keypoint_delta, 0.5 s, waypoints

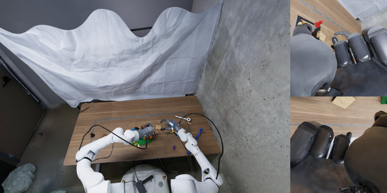R 130 1193 661, -52 85 6, -9 2 -100, 60, tips -77 -131 221, -77 -205 222, -31 -144 124, -10 -148 121, 4 -149 111. L -22 1038 572, -13 47 87, 99 5 12, 53, tips -58 130 228, -55 194 230, -23 143 133, -4 147 129, 11 154 118. Camera 1311, -2 75 67, 100 3 0

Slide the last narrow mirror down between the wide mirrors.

R504577534519504508503504519m500500500r500500500l500500500 L500500500504500500495500499t500500500i500500500m500500500l500500500
